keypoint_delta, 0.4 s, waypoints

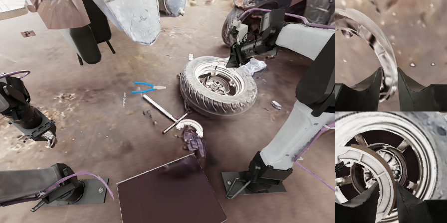R 301 374 576, -46 65 60, 76 -6 65, 24. L -445 480 244, -34 93 15, 54 6 84, 23. Camera 551, 1 79 61, 100 -2 0

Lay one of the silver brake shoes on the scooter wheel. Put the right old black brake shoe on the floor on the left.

R530488542525494526490496494 L516493491494493505516498546
